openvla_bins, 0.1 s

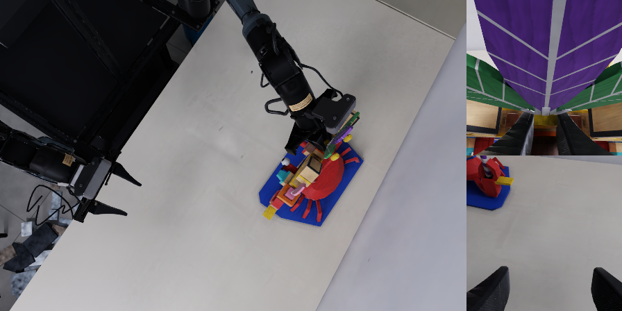R -232 91 733, 72 46 52, -41 89 -22, 62. L 199 -30 734, 53 57 63, -59 78 -21, 20. Camera 964, 0 -21 -98

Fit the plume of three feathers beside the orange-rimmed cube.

128 128 128 128 128 128 162 128 128 131 128 128 128 0
